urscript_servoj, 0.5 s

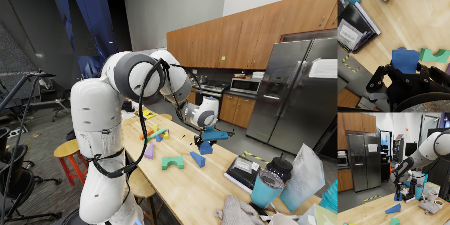R joints -40 9 15 -130 -2 139 -57, 483 -215 146, 0 1 -100, -56 83 1, 72. Camera -103 -315 688, 77 47 -44, 50 -86 -5
servoj([-0.6937, 0.1558, 0.2694, -2.2714, -0.0424, 2.4318, -0.9958])
rq_move(48)

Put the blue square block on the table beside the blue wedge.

servoj([-0.7749, 0.1343, 0.2252, -2.4112, -0.0455, 2.5568, -1.3405])
rq_move(164)
